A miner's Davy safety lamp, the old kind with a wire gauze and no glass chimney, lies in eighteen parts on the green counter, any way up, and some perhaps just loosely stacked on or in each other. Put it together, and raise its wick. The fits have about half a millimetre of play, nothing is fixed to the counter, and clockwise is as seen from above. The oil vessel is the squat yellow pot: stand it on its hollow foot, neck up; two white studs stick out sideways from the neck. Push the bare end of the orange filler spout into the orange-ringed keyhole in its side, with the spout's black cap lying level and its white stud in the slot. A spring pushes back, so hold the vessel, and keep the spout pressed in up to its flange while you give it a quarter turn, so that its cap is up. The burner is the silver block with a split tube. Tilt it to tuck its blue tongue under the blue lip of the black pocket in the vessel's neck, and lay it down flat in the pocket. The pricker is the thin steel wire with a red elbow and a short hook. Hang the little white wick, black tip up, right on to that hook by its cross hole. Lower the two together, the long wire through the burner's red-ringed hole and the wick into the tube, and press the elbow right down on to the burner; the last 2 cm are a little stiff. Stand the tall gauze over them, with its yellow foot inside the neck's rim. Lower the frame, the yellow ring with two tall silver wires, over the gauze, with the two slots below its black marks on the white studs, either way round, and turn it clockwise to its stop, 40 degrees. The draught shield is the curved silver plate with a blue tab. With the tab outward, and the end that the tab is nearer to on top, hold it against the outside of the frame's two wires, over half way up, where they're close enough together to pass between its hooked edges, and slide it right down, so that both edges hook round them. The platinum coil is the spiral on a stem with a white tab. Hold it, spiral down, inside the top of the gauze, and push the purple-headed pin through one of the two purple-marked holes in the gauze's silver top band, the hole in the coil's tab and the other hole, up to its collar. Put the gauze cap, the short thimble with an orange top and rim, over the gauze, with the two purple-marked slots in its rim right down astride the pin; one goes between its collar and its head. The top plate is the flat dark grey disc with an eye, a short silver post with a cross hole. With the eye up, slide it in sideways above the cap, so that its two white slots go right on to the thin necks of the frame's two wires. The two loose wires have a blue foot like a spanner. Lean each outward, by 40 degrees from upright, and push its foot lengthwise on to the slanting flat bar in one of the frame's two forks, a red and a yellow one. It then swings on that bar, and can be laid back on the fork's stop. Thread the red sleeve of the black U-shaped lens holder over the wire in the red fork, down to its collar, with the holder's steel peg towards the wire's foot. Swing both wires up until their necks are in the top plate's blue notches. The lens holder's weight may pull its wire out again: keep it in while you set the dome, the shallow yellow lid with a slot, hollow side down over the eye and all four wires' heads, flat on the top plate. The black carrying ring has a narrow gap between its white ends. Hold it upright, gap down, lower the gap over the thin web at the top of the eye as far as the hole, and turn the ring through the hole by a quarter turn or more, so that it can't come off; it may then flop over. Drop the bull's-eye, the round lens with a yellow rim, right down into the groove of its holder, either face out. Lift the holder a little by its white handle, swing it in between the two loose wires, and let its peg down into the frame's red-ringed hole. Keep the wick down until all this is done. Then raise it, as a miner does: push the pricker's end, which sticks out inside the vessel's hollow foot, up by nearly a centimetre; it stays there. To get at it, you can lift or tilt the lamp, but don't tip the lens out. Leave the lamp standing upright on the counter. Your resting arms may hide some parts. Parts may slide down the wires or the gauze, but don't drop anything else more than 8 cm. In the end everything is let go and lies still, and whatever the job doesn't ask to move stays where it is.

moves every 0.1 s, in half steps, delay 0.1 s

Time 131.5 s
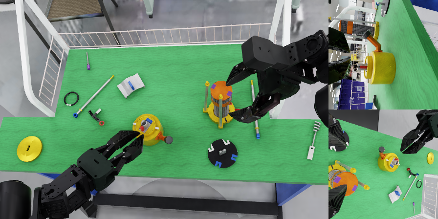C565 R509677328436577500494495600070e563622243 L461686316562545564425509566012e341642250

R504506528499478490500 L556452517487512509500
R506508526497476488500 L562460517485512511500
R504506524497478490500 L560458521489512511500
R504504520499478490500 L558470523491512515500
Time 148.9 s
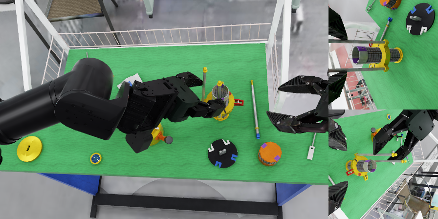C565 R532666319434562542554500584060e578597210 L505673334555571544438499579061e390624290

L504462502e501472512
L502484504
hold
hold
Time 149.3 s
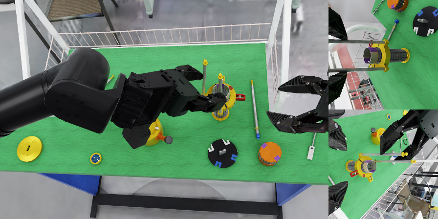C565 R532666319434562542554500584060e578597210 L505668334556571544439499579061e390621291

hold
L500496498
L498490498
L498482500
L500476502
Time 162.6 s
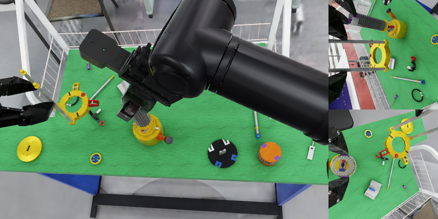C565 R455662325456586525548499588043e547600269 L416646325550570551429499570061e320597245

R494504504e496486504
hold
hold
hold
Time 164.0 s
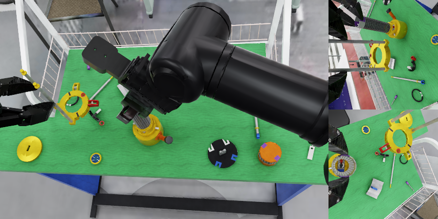C565 R454668325459587528554499584043e546602269 L416646325550570551429499570061e320597245

R500516498
R502514498
R502512498
R502512498
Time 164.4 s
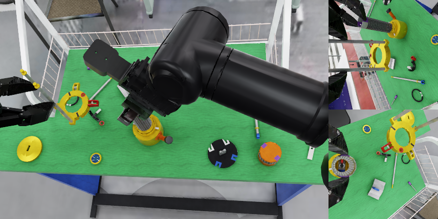C565 R454670325459587528555499584043e546603269 L416646325550570551429499570061e320597245

R502510498
R502506498
hold
hold
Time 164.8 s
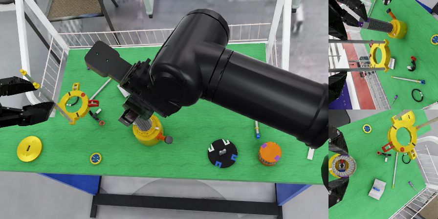C565 R454671325459587528555499584043e546603269 L416646325550570551429499570061e320597245

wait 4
R500500498500500500516
R500498500500500500516
R500500500500500500514
R500498500500500500507
hold
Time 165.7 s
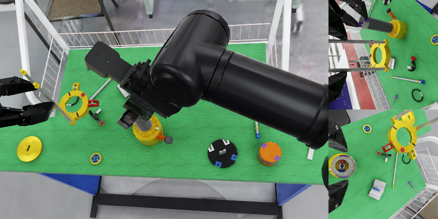C565 R454671325459587528555499584057e546603269 L416646325550570551429499570061e320597246

hold
hold
R508480495 L510474501500508500490
R515464489 L522448502500516500490
R522460494 L529428508502516500490
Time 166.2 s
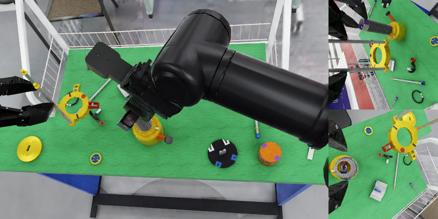C565 R456668323459587527555500584057e548602268 L419640325553571547434500575061e322597250

R521470492502498502500 L529428506502514500490
R521476490 L528430504502514500490
R535486487504496506500 L528430502502510500490
R548494480507494511500 L530430499502506498490
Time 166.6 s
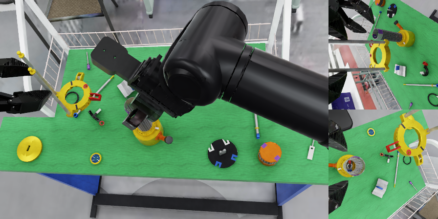C565 R463664321455585528553500585057e555601261 L425626324557570542441500581061e327594259

R556504475507494511500 L528432500502506498490
R554504471505494512500 L534438495500500500490
R556502471505492512500 L541442491500492500490
R558502473507494511500 L541448489500490500490
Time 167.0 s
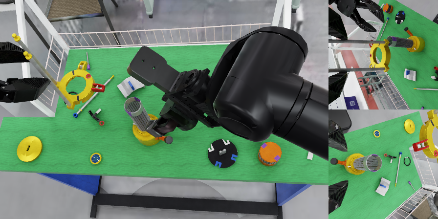C565 R474664316448580529549500587057e566602247 L432615323557570542441500580061e332590266

R558504471507494511500 L541470489502484500490
R562508469505492512500 L545490488502478500490
R558510471503494512500 L545502480500480502490
R560510471503496512500 L541520485500480502490
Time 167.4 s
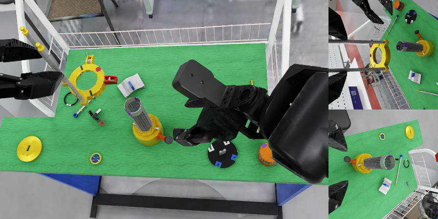C565 R486665311440574530545500589057e575600228 L441611320551570551429500571061e336586270

R562508471505494512500 L539536491500478502490
R560510473505496510500 L535544487498480500490
R560510473503496510500 L531554491498482500490
R562510473503494510500 L530564498500482502490
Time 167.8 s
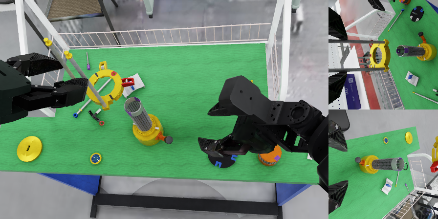C565 R500666305432567530540500592057e578597212 L448620320540569560417500556061e341588276

R560510479503496508500 L528564496498484502490
R539508487 L517542493498490500490e522532520
R516504495 L512534497500494500490e515532515
L510532503500494500490
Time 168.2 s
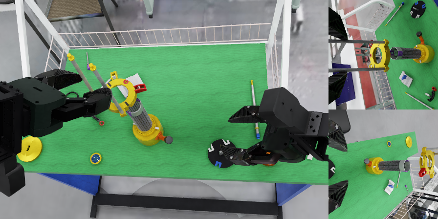C565 R506667303430565529539500592057e578595207 L452629320535570563413500549061e346593280

L510534501498494500490
L508526501500494500490
L506522500
L506518500500498500490
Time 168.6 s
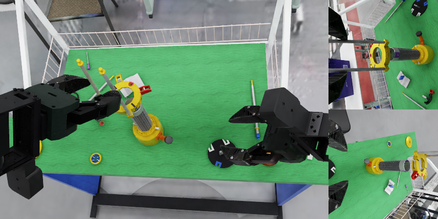C565 R506667303430565529539500592057e578595206 L453634321533570564411500546061e348597282

L506516500
L506516500500498500490
L504516500500496500490
L504514500
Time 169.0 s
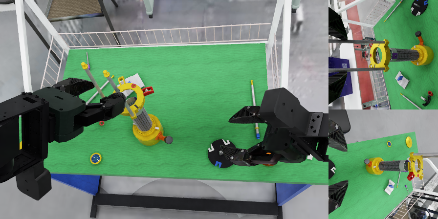C565 R506667303430565529539500592057e578595206 L454636321531570565410500544061e349598282

L504508500
hold
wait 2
L502506500
L502512500
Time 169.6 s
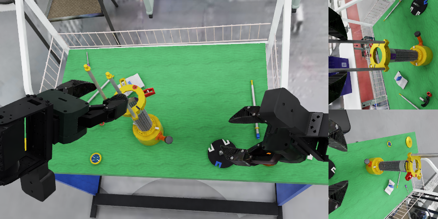C565 R506667303430565529539500592057e578595206 L454638321531570565410500543061e349599283

L500512498
L500512498500500502490
L500514498
L502510498
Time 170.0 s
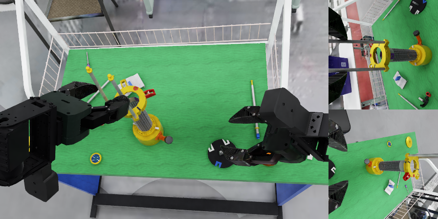C565 R506667303430565529539500592057e578595206 L454641321530570565410499543061e349601283

L502510498
L502510500
L500514498
L500514498
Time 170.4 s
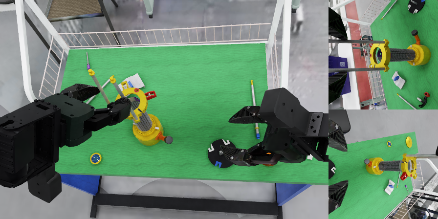C565 R506667303430565529539500592057e578595206 L454642321530570565410499543061e349602283

L500514498
L500514498
L500514498
L500514498
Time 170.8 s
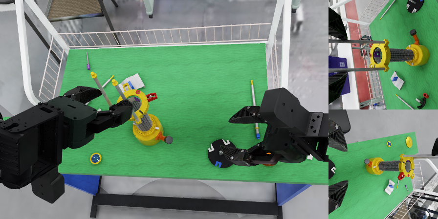C565 R506667303430565529539500592057e578595206 L454645321530570565410499543061e349603282

L500514498
L500514498
L500508498
hold
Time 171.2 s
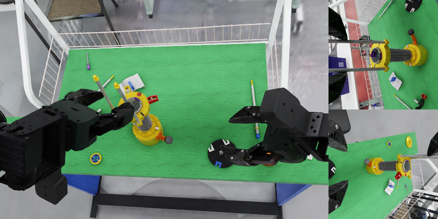C565 R506667303430565529539500592057e578595206 L454648321530570565410499543061e349605282

hold
hold
L500514500
L498528500
L498538498500492500490
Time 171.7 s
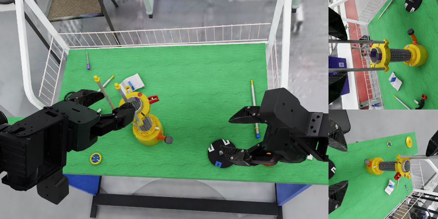C565 R506667303430565529539500592057e578595206 L454650321531570565410499543061e350607282

L502536498500482500490
L507540491498480500490
L505542494498478500490
L504544498500476500490
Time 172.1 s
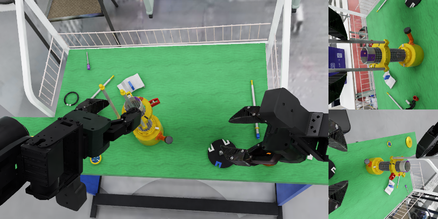C565 R506667303430565529539500592057e578595206 L455658321519569570404499527061e356615284

L506542498500476500490
L504544496498476500490
L504542498498478500490
L502540498498478500490e539522507
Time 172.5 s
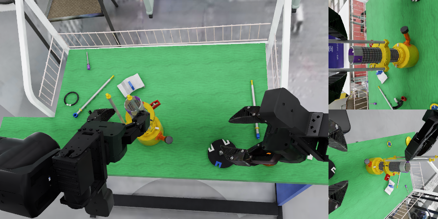C565 R506667303430565529539500592057e578595206 L455666321507569572400500510061e365622285

L502532498498482500490e535512509
L502524500500486502490
L500514502500492502490
L502514498500494500490
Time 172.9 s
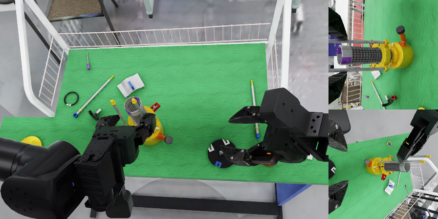C565 R506667303430565529539500592057e578595206 L456670320501569572400499502061e370625286

L500514500500492500490
L502518498498492500490e521488512
L500516500500490500490e528462524
L502510502502490502490
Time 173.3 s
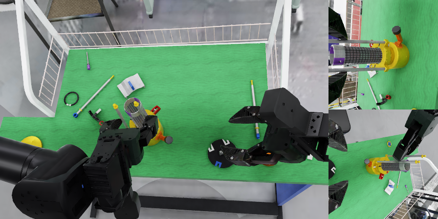C565 R506667303430565529539500592057e578595206 L456674320496570571400500494061e374623288

L500508502500494502490
Le506492505
hold
hold
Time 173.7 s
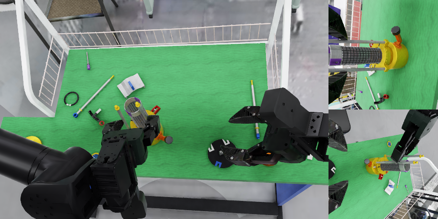C565 R506667303430565529539500592057e578595206 L456674320494570571400500492061e377619290

hold
L500504500
L500510500
L500512498
L500512498e511488507
L500510498e513482509
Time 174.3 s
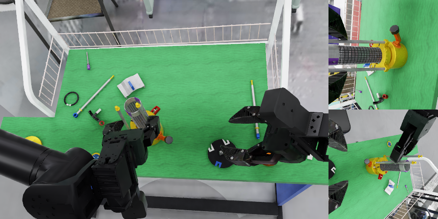C565 R506667303430565529539500592057e578595206 L456677320494570571400500492061e377619290

L500508500
L500510500
L500512500
L500512498e513488507
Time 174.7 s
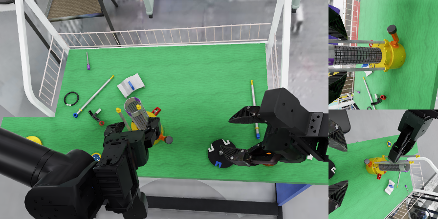C565 R506667303430565529539500592057e578595206 L456678320494570572400500492061e378617291

L500512498e515484507
L500506500
L498504498
L498504498
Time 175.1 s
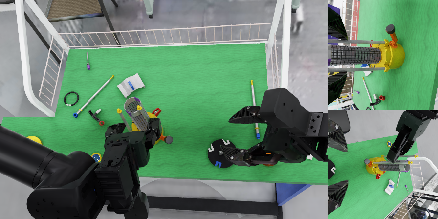C565 R506667303430565529539500592057e578595206 L456679320494569572400500492062e378615292

L500506498
L500506498
L500504498
L498504498
L498506498
L498506498500510502490
L496504498500520502490
L496504496498524502490
L494504497498526502490
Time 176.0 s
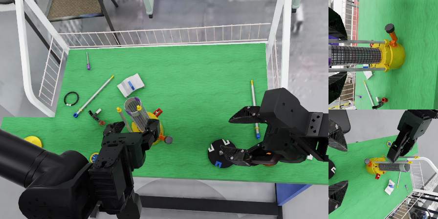C565 R506667303430565529539500592057e578595206 L456679320502569572400500503062e373612291

L494504497498528500490
L494504497498528500490e455460494
L494504499500528502490e459462491
L494504499500528502490
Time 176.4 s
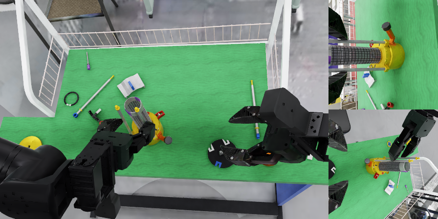C565 R506667303430565529539500592057e578595206 L455679321519569570404499526062e363605289

L494504499498528502490
L492504499498526502490
L492504499500526500490
L492504499500528500490
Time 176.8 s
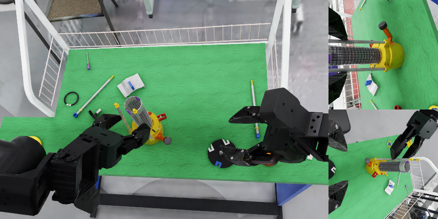C565 R506667303430565529539500592057e578595206 L454679321531569566410500543062e355600286

L492504499498528502490
L494504499498526502490
L494504500500526502490
L492504501500526502490
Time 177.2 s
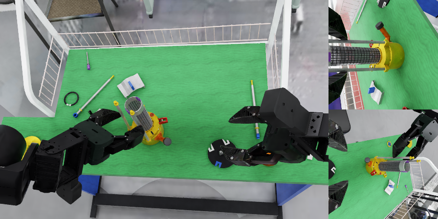C565 R506667303430565529539500592057e578595206 L454679321543569558420499560062e348595282

L492504501498526502490
L492504503498526502490e476492482
L490504505500526502490e478496482
L492504505500526500490
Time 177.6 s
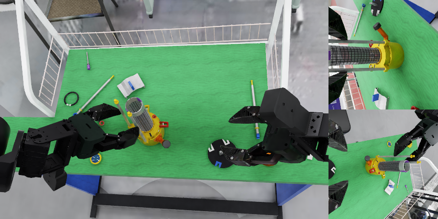C565 R506667303430565529539500592057e578595206 L454679321554569548434500576062e344592279

L490504505500526502490
L491504507500524502490
L491504509500524502490
L491504509500524502490
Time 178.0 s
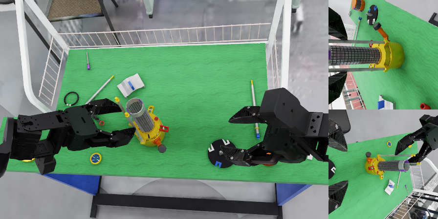C565 R506667303430565529539500592057e578595206 L453679321563569536451500587062e342590277

L491504509500526502490
L491504511500526502490
L491504511500524502490
L493504511500524502490
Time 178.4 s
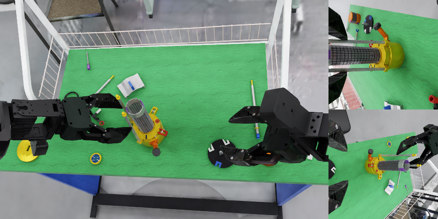C565 R506667303430565529539500592057e578595206 L453679322569569522470500595062e342589277

L493504511500524502490
L493504511500524502490e507508507
L495504510500526502490e509510509
L497504510500524500490
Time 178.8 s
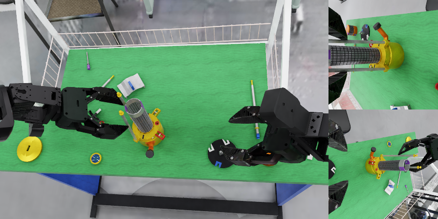C565 R506667303430565529539500592057e578595206 L452679323571570508490500599062e344589279

L497504510500524500490
L497504508500526500490
L499504508500526500490
L499504508500524502490
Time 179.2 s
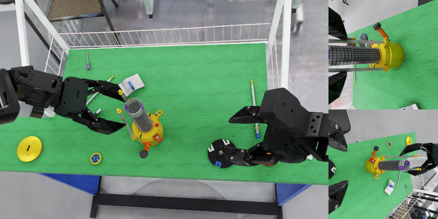C565 R506667303430565529539500592057e578595206 L452679324572569493510500600062e348590281

L499504508500514502490
L499504506
L498504502
L498504502
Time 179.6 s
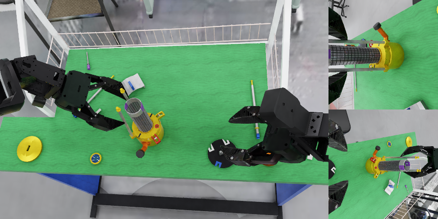C565 R506667303430565529539500592057e578595206 L452679325571570488516500599062e350590283

L498504502
L498504502
L498504502
L498504502
L500502500500500500516
L500498500500500500516
L500500500500500500514
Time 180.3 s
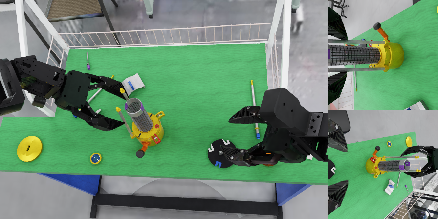C565 R506667303430565529539500592057e578595206 L452679325571570489516500599069e350590283

L500500498500500500507
hold
hold
hold
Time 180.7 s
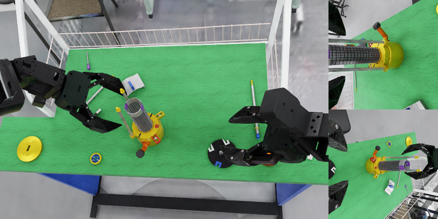C565 R506667303430565529539500592057e578595206 L452679324571570488516500599076e349590282

L484482501
L468466505
L467468509502504502500
L472480506504508506500
L477496510513516511500
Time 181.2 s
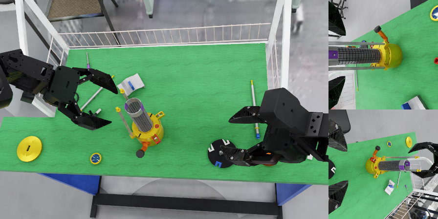C565 R506667303430565529539500592057e578595206 L446674325569571487519499598076e348587281

L479506516517522517500
L483510517518526519500
L484510521519528516500
L482516526518526519500
